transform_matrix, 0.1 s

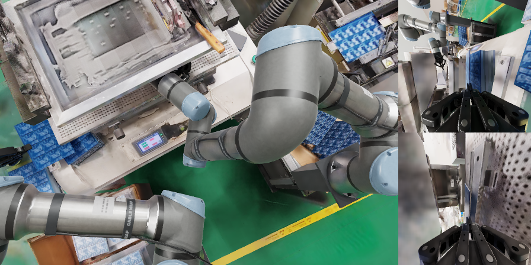R 649 165 51, 89 32 -31, -31 -5 -95, 3. L 551 647 -49, 13 -95 -28, -4 28 -96, 2. Camera 183 153 858, 17 -8 -98, -42 -91 0
right matrix: 0.321 -0.315 0.893 0.649 -0.946 -0.050 0.322 0.165 -0.056 -0.948 -0.314 0.051; gripper: 0.003
left matrix: -0.991 -0.044 0.127 0.551 -0.134 0.280 -0.951 0.647 0.007 -0.959 -0.284 -0.049; gripper: 0.002

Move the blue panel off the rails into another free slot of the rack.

right matrix: 0.323 -0.288 0.902 0.642 -0.944 -0.025 0.330 0.164 -0.072 -0.957 -0.280 0.064; gripper: 0.000
left matrix: -0.991 -0.043 0.126 0.551 -0.133 0.280 -0.951 0.646 0.006 -0.959 -0.283 -0.049; gripper: 0.000
